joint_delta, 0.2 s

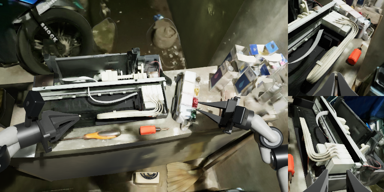R joints 15 42 12 -111 21 -23 -66, 454 -184 165, 40 91 -14, 85 -31 43, 18. L joints -41 78 -66 -107 66 -13 -35, 430 165 175, 43 -84 -32, -82 -52 24, 3. Camera 212 35 713, 46 -9 -88, -7 -100 7

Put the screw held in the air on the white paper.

R521513525512510536516501 L522517488512457456549497
